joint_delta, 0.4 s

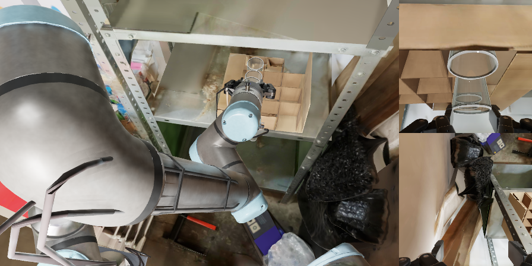R joints 44 -127 110 -95 -69 -42, 376 -370 425, 50 0 -87, 0 100 0, 87. L joints 37 -63 124 -193 -50 -36, 601 17 113, 82 -1 -57, 2 100 0, 53. Camera 72 -1 751, 46 19 -87, 20 -97 -11

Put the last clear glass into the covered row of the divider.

R500500500500500500501 L500513500488500500460
